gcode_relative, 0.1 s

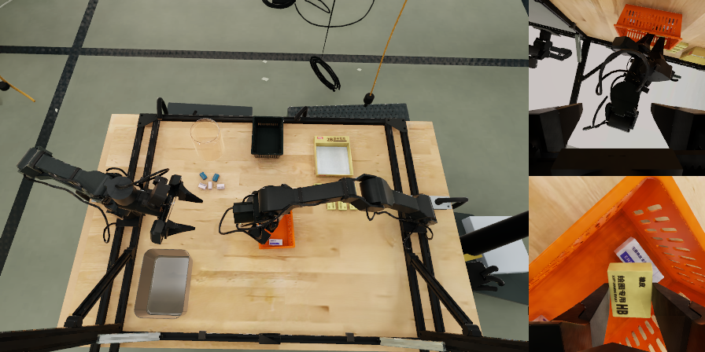R -11 -8 40, 19 -7 -98, 80 -57 20, 27. L -57 211 201, -15 -97 -21, 96 -10 -25, 80. Camera -295 25 1009, 40 0 -92, 2 -100 0

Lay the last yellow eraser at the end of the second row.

T1 G91 G1 X0.0 Y-0.6 Z6.4 A0.0 B0.0 C0.0 S0.0
